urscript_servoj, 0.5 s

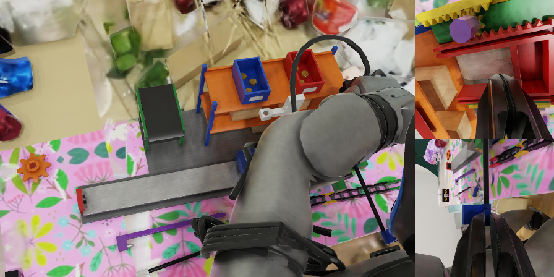R joints 18 -84 52 -12 108 -11 49, 93 -173 95, 50 75 -43, -1 -49 -87, 4. L joints -105 -16 -103 46 -49 57 -36, 261 -121 96, 19 -4 -98, -94 27 -19, 0. Camera 20 194 715, 40 -21 -89, -28 -95 10
servoj([0.3135, -1.4701, 0.9091, -0.2061, 1.8871, -0.1906, 0.8558]) # right
rq_move(243) # right
servoj([-1.8364, -0.2832, -1.7972, 0.7964, -0.8547, 0.9990, -0.6292]) # left
rq_move(255) # left

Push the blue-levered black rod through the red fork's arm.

servoj([0.3180, -1.4691, 0.9091, -0.2061, 1.8814, -0.1904, 0.8558]) # right
rq_move(255) # right
servoj([-1.8361, -0.2725, -1.7758, 0.7507, -0.8668, 1.0308, -0.5937]) # left
